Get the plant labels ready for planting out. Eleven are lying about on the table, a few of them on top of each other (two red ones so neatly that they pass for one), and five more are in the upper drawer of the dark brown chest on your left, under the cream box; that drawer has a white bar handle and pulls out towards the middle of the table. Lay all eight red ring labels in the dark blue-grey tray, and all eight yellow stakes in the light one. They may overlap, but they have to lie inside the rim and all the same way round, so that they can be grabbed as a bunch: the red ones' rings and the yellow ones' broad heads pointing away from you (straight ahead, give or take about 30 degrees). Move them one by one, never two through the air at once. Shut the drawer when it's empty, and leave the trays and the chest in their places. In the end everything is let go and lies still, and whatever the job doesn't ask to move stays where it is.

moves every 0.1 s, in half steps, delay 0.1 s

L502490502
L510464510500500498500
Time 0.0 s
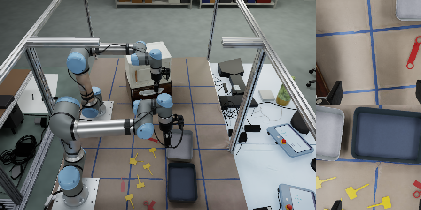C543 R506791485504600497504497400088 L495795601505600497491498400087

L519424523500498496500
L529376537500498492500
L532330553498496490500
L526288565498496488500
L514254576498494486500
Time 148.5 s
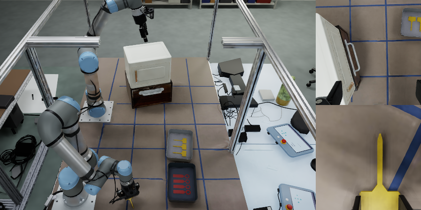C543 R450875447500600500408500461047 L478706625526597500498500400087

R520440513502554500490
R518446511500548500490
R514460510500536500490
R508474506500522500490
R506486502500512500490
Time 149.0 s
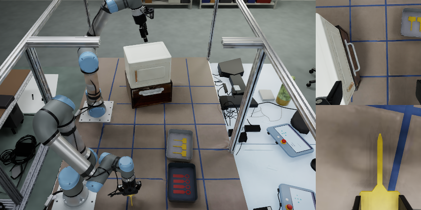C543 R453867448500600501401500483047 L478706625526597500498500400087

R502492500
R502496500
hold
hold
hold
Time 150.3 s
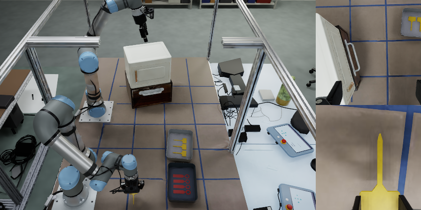C543 R458864449500600501400500494047 L478706625526597500498500400087

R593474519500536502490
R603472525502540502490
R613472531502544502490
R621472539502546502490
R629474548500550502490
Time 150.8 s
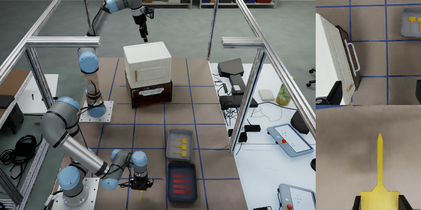C543 R472860452500600502401500513047 L478706625526597500498500400087

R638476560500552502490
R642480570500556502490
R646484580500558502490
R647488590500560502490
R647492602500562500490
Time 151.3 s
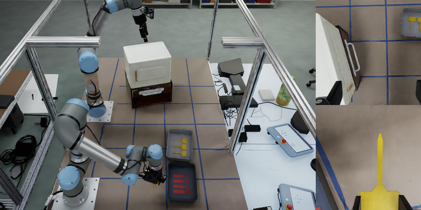C543 R493856461499600502408499539047 L478706625526597500498500400087

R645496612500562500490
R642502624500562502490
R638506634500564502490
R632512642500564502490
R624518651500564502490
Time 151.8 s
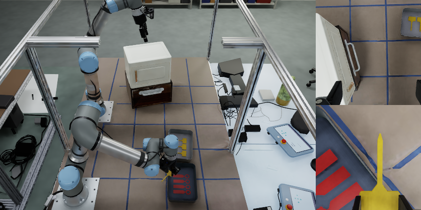C543 R515856478500600502426498567047 L478706625526597500498500400087

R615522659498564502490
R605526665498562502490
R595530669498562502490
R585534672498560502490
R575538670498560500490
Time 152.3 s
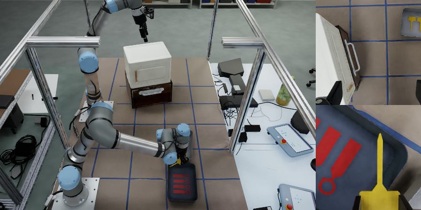C543 R532858502499600502451498587047 L478706625526597500498500400087

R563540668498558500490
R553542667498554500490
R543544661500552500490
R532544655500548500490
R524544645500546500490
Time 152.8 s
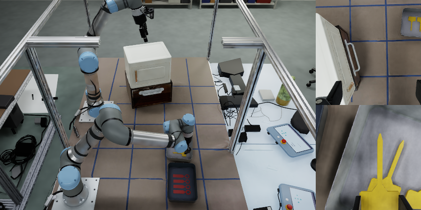C543 R542864527500600501479499598047 L478706625526597500498500400087

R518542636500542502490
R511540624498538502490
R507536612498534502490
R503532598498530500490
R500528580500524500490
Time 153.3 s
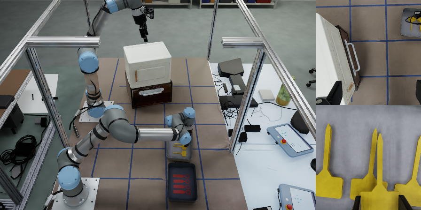C543 R544870547500600501500499600047 L478706625526597500498500400087

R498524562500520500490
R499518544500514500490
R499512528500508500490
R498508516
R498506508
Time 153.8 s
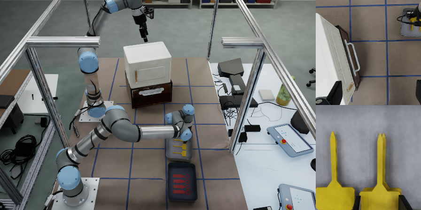C543 R544872556500600501510499599047 L478706625526597500498500400087

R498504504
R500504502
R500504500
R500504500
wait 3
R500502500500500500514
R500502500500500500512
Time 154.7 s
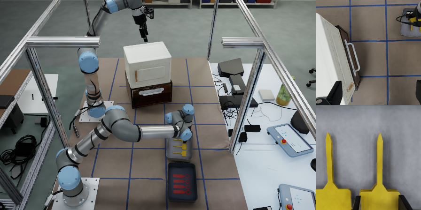C543 R544873556500600501511499599047 L478706625526597500498500400087

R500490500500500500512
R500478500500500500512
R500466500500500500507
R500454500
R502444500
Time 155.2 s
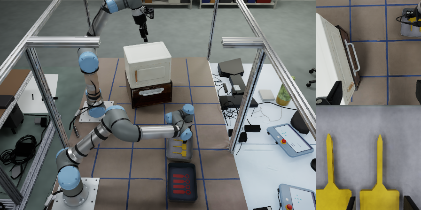C543 R544872556500600500510500599059 L478706625526597500498500400087

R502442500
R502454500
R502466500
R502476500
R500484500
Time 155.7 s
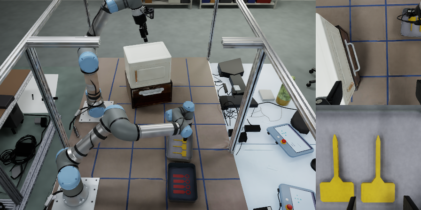C543 R544866556500600501510500599058 L478706625526597500498500400087

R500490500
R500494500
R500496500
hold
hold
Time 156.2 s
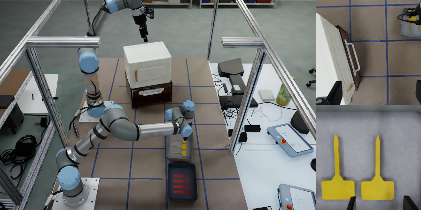C543 R544864556500600501511499599058 L478706625526597500498500400087

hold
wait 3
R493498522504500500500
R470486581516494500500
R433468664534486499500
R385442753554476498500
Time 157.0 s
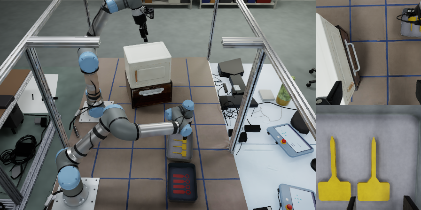C543 R543863560500600503510497599058 L478706625526597500498500400087

R396448723548478499500
R352424772560472500500
R384438703546478501500
R339414745558470504500
R373430686544476505500
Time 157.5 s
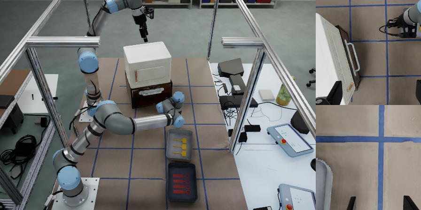C543 R526855595499596529498471596058 L478706625526597500498500400087

R330406717554470506500
R366426662540476505500
R333408679548472507500
R325402671546470507500
R360420632538476505500
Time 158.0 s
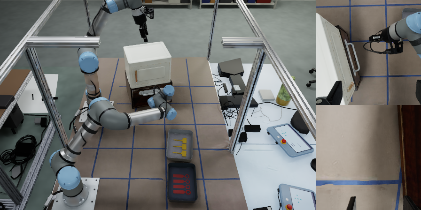C543 R504843624491586551487448585058 L478706625526597500498500400087

R381432603530480505500
R424456564520488503500
R453474537512492502500
R475486521506496502500
R488494510
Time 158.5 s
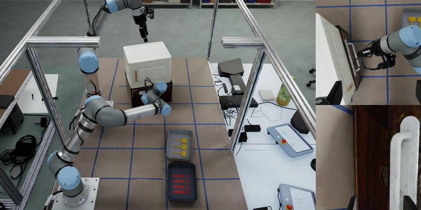C543 R488834639484577562480436574058 L478706625526597500498500400087

R494498504
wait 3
R498516512
R493546534
R491564546
R493560542
